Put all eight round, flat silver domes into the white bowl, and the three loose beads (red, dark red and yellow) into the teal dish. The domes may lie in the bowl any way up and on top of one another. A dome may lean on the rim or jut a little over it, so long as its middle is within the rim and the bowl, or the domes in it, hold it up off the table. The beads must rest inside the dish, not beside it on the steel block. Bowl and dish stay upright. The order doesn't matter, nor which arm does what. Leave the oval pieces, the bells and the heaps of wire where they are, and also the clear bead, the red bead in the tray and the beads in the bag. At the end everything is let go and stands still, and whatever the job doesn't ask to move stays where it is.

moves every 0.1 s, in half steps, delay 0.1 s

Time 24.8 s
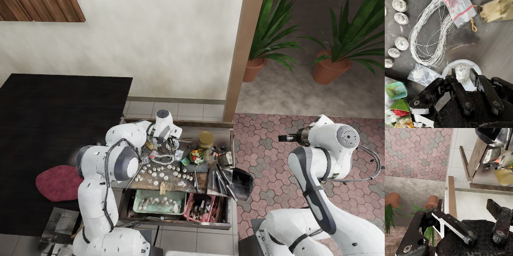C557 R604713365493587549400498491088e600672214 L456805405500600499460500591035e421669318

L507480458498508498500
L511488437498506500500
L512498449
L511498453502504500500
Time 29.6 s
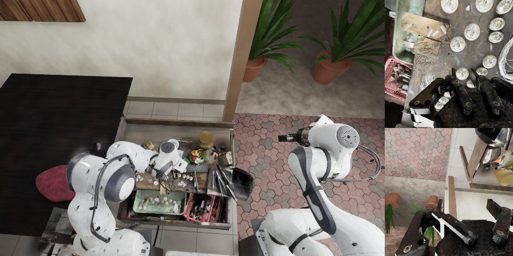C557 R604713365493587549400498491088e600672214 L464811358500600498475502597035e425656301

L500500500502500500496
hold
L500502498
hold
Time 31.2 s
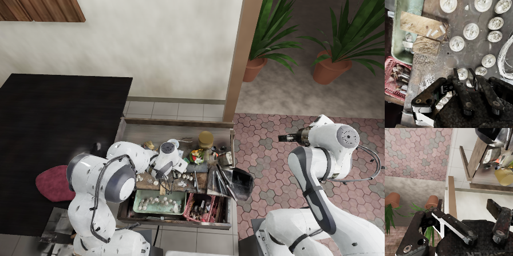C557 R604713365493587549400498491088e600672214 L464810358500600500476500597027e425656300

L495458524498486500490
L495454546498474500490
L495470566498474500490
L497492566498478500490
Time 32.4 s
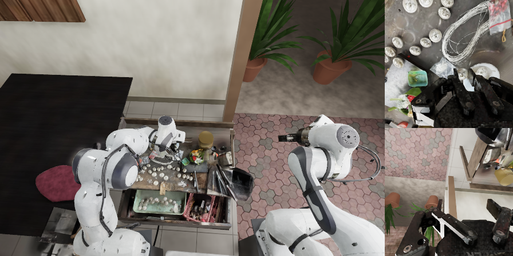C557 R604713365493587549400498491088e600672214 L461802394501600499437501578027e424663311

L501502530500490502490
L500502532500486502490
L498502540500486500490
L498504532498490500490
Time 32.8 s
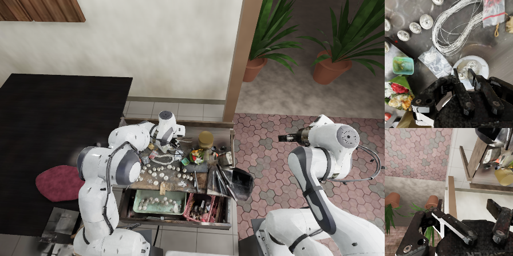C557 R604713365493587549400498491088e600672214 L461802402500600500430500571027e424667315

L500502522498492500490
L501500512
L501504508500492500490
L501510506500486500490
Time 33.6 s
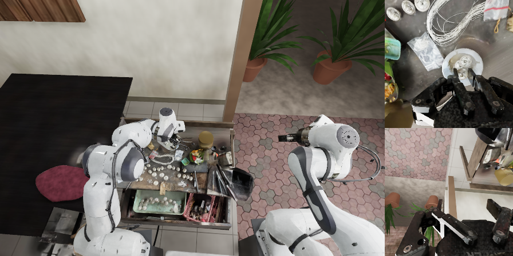C557 R604713365493587549400498491088e600672214 L460805408500600499420500560027e426671319

L502504502500500500509
L502502500500500498509
hold
hold
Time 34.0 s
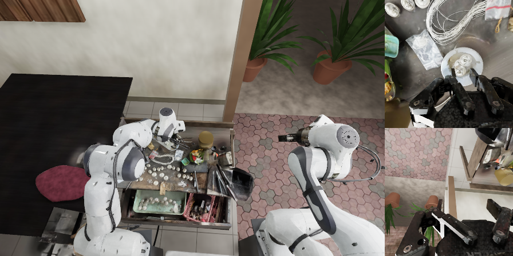C557 R604713365493587549400498491088e600672214 L460806408500600499419500559035e426672320

hold
hold
hold
hold
hold
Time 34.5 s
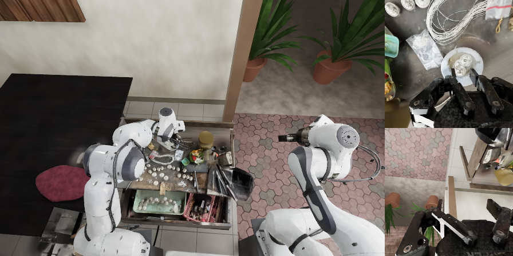C557 R604713365493587549400498491088e600672214 L461806408501600499419501559035e426671319

L497488494500486500500
L493478489500472500500
L480476464500468502500
L470486440498470502500
L475496451500482502500
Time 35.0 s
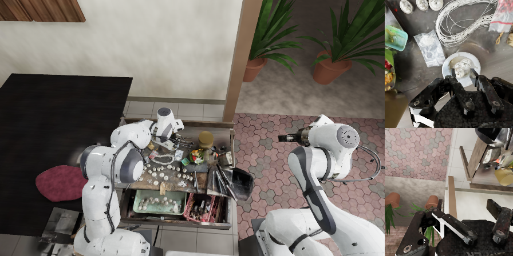C557 R604713365493587549400498491088e600672214 L458803404501600499409501542035e426668316

L475498457502484500500
L472498449500480500500
L463498432500480500500
L475496455502486500500
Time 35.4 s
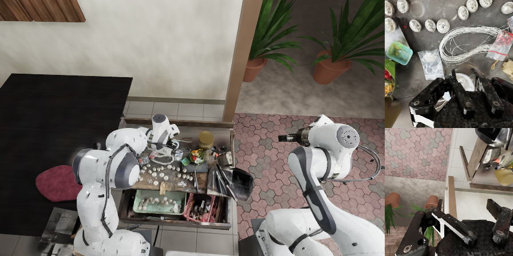C557 R604713365493587549400498491088e600672214 L453803393501600499404501529035e424662310

L479498457502486500500
L474500449500482500500
L463498432500480502500
L475496455502486500500
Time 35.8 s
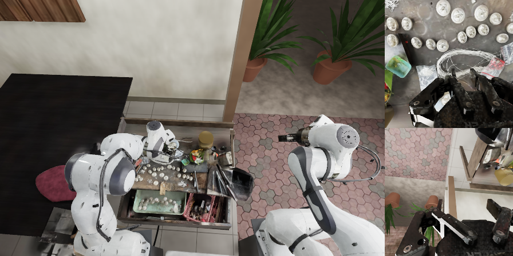C557 R604713365493587549400498491088e600672214 L447802383501600499401501517035e423657303

L479498457502486500500
L472500449500482500500
L461498431500480502500
L475494455500486500500
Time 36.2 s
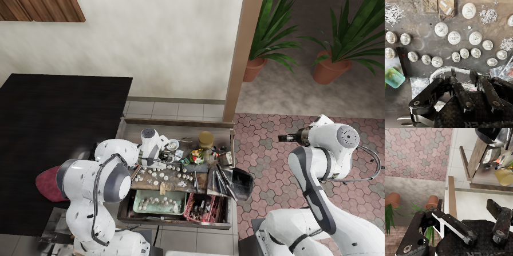C557 R604713365493587549400498491088e600672214 L441802372501600499400501505035e421654297

L482500462500486500500
L482504464500484500500
L477506457502486500500
L482502466502488500500
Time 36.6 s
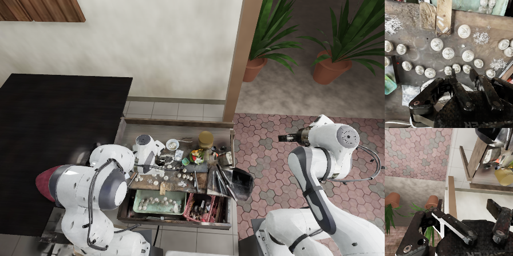C557 R604713365493587549400498491088e600672214 L437803364501600499400501494035e420651291

L487500476500490500500
L492506485500490500500
L493510489500488500500
L495514491500488500500
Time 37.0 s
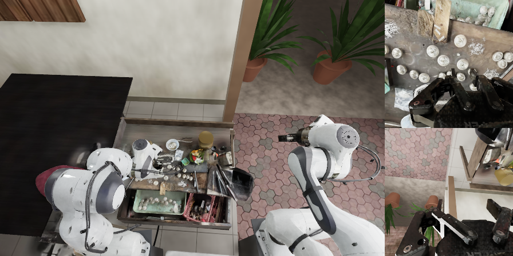C557 R604713365493587549400498491088e600672214 L434804359501600499401501486035e419650289

L497514494500490500500
L497514494500490500500
L497514492500490500500
L498510496500492500500
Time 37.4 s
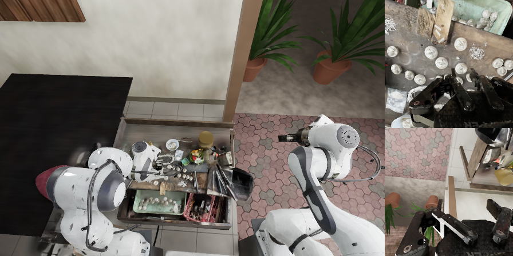C557 R604713365493587549400498491088e600672214 L433806358501600499402501478035e419651291

L500504498
hold
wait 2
L500506500
L500512500
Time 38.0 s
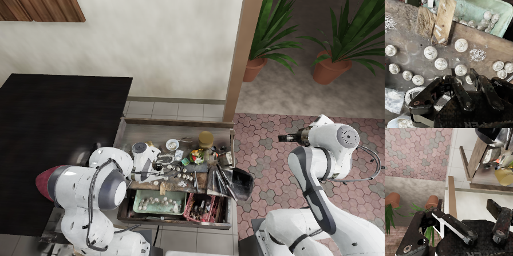C557 R604713365493587549400498491088e600672214 L433807357501600499403501476035e420651292

L500518500
L500512500
L500508500
L500508500
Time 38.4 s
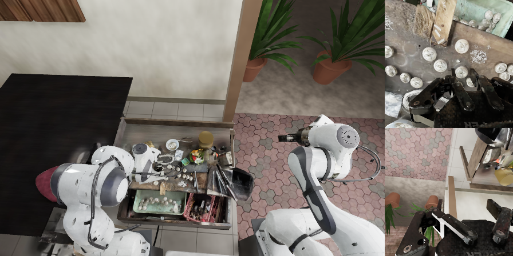C557 R604713365493587549400498491088e600672214 L433810357501600499403501476035e420652294

L500508500
L500506502
L500502502
L500504500
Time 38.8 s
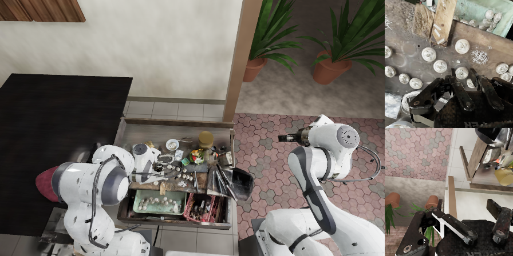C557 R604713365493587549400498491088e600672214 L433811357501600499403501476035e420653295

hold
hold
L500500500502500502495
L500500500502500502495
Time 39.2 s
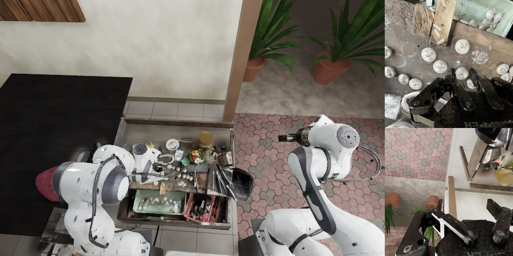C557 R604713365493587549400498491088e600672214 L433811357501600499403501476035e420653295

hold
L498502498
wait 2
L498502498500500500492
L498502498500502500492
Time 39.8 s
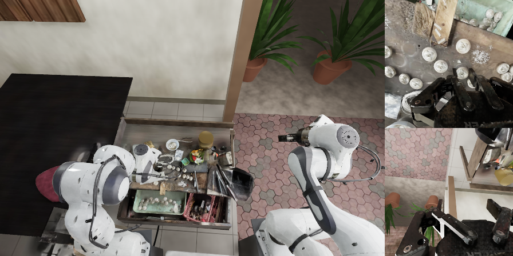C557 R604713365493587549400498491088e600672214 L434811357500600500403500476029e421653295

L498502498498500500494
L498504498498500500495
L498504500498500500495
L500502500500500500495
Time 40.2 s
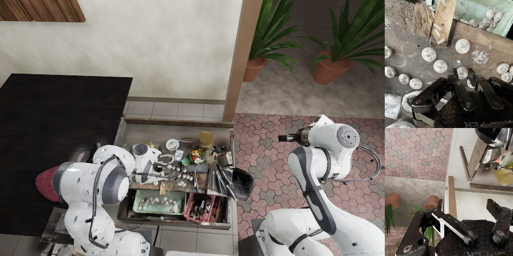C557 R604713365493587549400498491088e600672214 L433811357501600500403501476027e420652295

hold
L500488500
L500474500
L514452522
L527438543500498500490
L540460559
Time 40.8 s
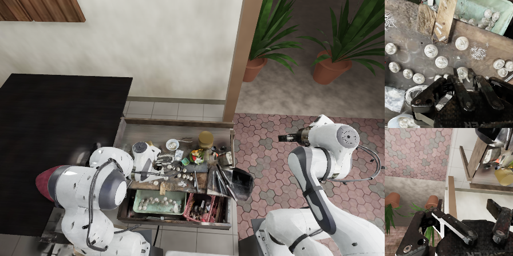C557 R604713365493587549400498491088e600672214 L434805360501600500403501475027e420651292

L541488561500496500490
L541504563
L528500541
L528492541
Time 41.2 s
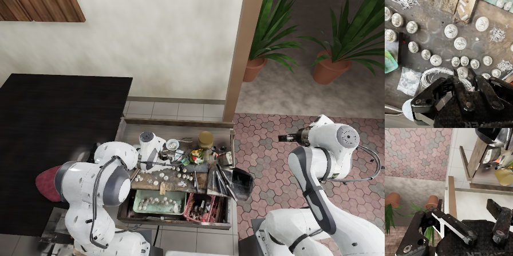C557 R604713365493587549400498491088e600672214 L442803371501600500404501473027e422653296

L533492550500498500490
L545496567500496502490
L531500544
L526496541
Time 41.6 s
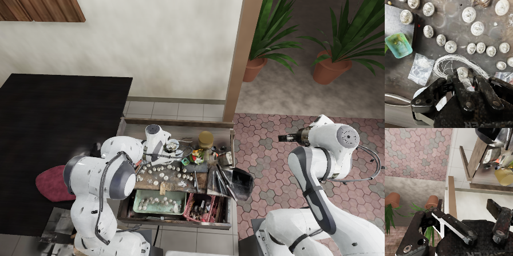C557 R604713365493587549400498491088e600672214 L449803382500600499404500472027e425657302

L528492551500498500490
L541494567
L531498544
L524498533500498500490
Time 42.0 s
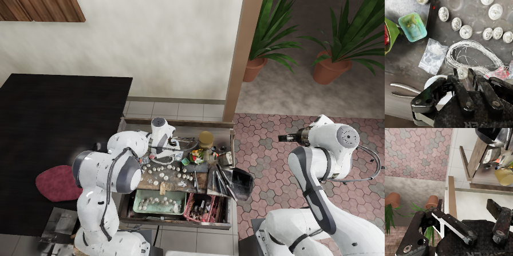C557 R604713365493587549400498491088e600672214 L454803392500600499404500471027e427661308

L523494533
L528496539500498500490
L525498531
L517494524502498500490
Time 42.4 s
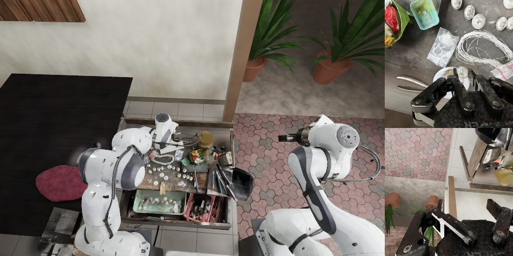C557 R604713365493587549400498491088e600672214 L457803397500600499405500470027e429664311

L512492515
L511498511
L511502511
L510502515500498500490
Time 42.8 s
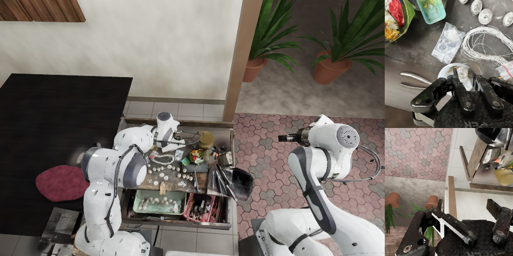C557 R604713365493587549400498491088e600672214 L459804400501600500405500469027e430666313

L512500515
L513500513
L509500509500498500514
L508500503500498500508
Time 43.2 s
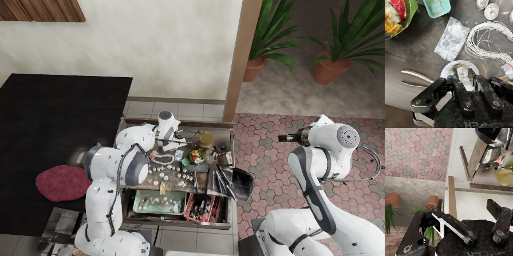C557 R604713365493587549400498491088e600672214 L461806402501600499405500468027e431668315

L506496503502500500508
L506494503
L504494502
L504492502
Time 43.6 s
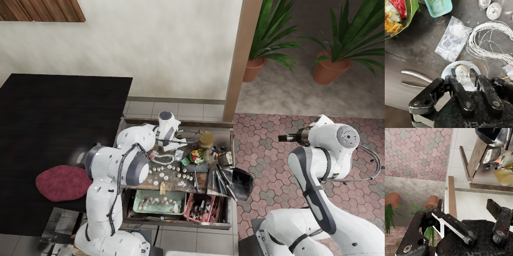C557 R604713365493587549400498491088e600672214 L461806402501600499405500468035e431668315

L504492502
L504494500
hold
hold
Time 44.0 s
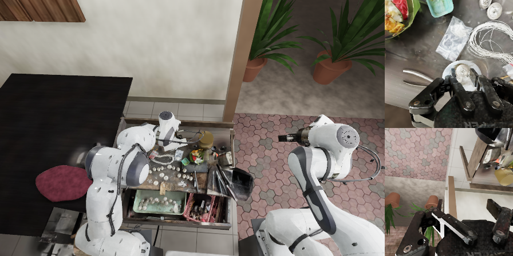C557 R604713365493587549400498491088e600672214 L461805403501600500405500468035e431668314

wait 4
L497490492500498500500
L494482483500496500500
L485482458
L479492439500496500500
L483500450
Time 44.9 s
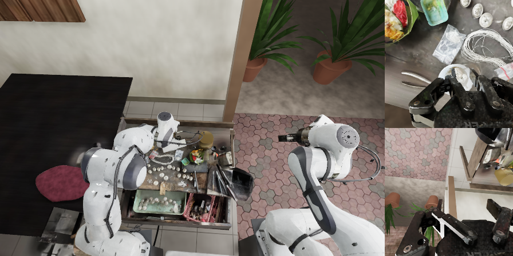C557 R604713365493587549400498491088e600672214 L459802397500600499406500466035e430664311

L485500454
L484500446500498498500
L476500431
L483498452
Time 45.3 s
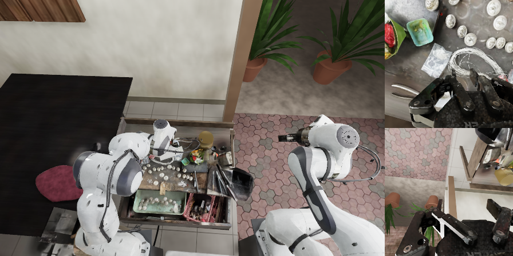C557 R604713365493587549400498491088e600672214 L455802385500600499407500464035e428659304

L485498456500498500500
L484500448
L476500431500496500500
L481498452
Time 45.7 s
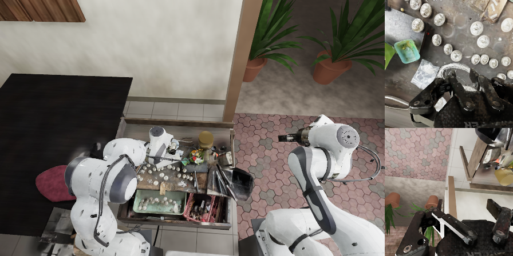C557 R604713365493587549400498491088e600672214 L451802374500600499407499463035e426655298

L487502458
L488504460
L487504456502498498500
L488502466
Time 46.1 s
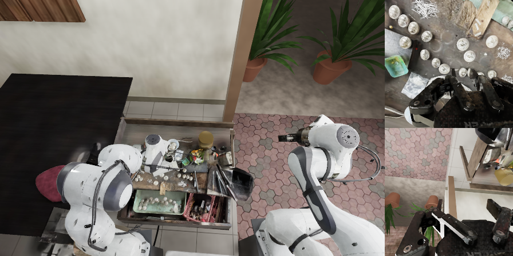C557 R604713365493587549400498491088e600672214 L448803364500600499408500462035e424652292

L491502477
L494508485
L497512492
L499514494500498500500
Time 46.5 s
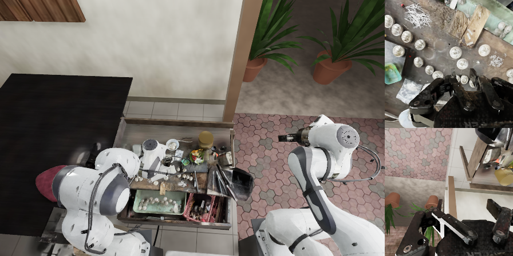C557 R604713365493587549400498491088e600672214 L446804359500600500408500461035e423650289

L498514496
L498514498
L498514496
L498512498
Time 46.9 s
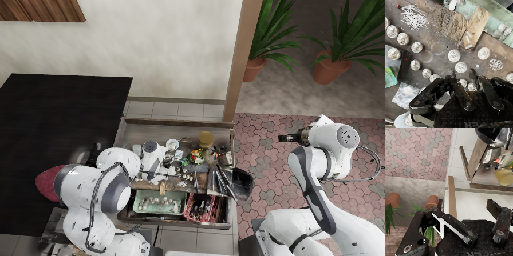C557 R604713365493587549400498491088e600672214 L445806357500600499408500460035e423651291

L500506500
hold
hold
hold
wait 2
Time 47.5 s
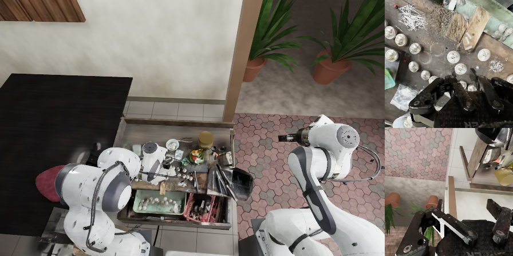C557 R604713365493587549400498491088e600672214 L445807357500600499408500460035e424651292

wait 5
L500506500
L500512498500498500500
L500516498
L502514498
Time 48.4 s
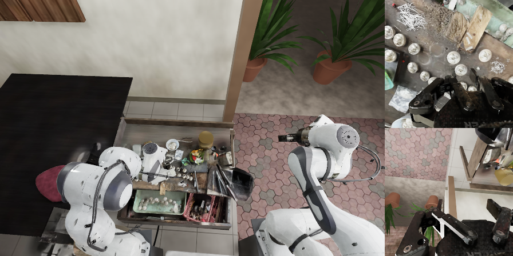C557 R604713365493587549400498491088e600672214 L445809357500600499409500460035e424652293

L502510500
L502506500
hold
L500502500
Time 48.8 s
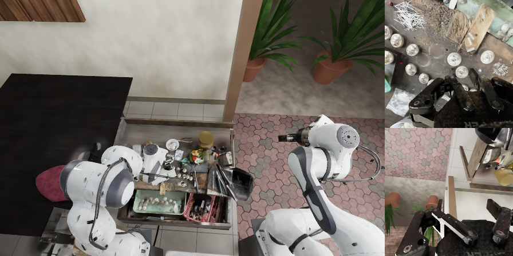C557 R604713365493587549400498491088e600672214 L445811357500600499409500460035e425653295

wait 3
L500500500500500500495
L500500500500500500495
hold
L500502500
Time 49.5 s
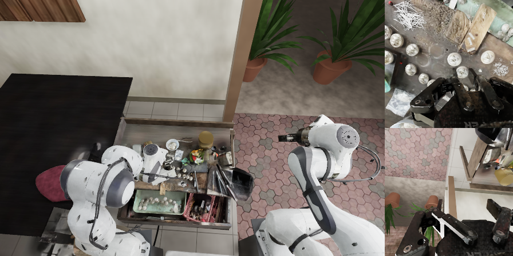C557 R604713365493587549400498491088e600672214 L445811357500600500409500459030e425653295

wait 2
L500502500500500500492
L500502500500500500492
L500502500500500500494
L500502500500500500495
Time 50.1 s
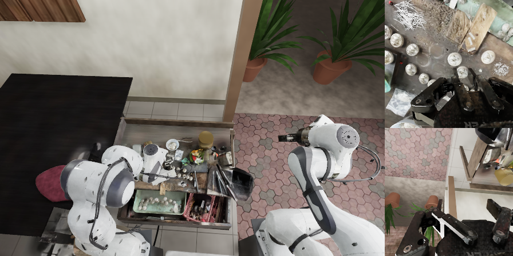C557 R604713365493587549400498491088e600672214 L445811357500600500409500459027e425653295

L500502498500500500495
L500502500500500500495
L500486500
L500472500
L505452525
L511444547500502500490
L517466566498504500490
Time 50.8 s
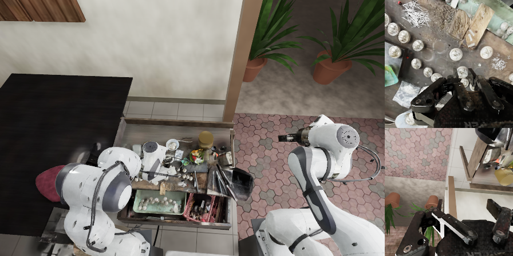C557 R604713365493587549400498491088e600672214 L446805360501600501409501460027e424652292

L517492566
L517506568498504500490
L511502546
L511496544
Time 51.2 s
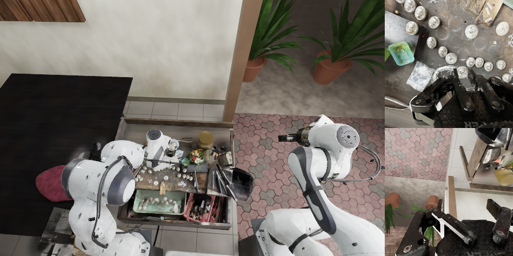C557 R604713365493587549400498491088e600672214 L450803374501600500408501462027e425654297

L512496552
L518500572500502500490
L513502548
L511498544498502500490
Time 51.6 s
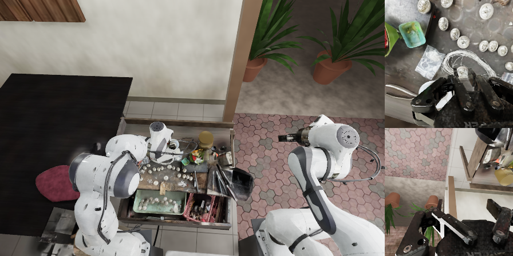C557 R604713365493587549400498491088e600672214 L453803386501600500407501463027e427658304

L512496552500504500490
L518498572
L513502546
L510500537498502500490
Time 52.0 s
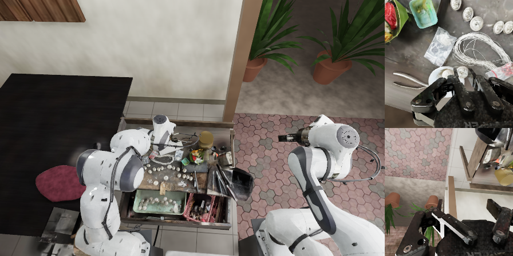C557 R604713365493587549400498491088e600672214 L455803397501600501407501464027e429663309

L508496535
L509500541
L508502533498502500490
L507498525
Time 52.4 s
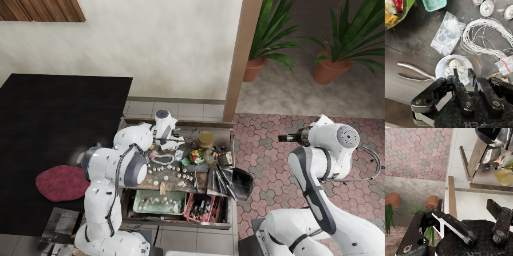C557 R604713365493587549400498491088e600672214 L457803404501600500406501465027e430667314

L504496515
L503502510
L503506508500502500490
L505506513
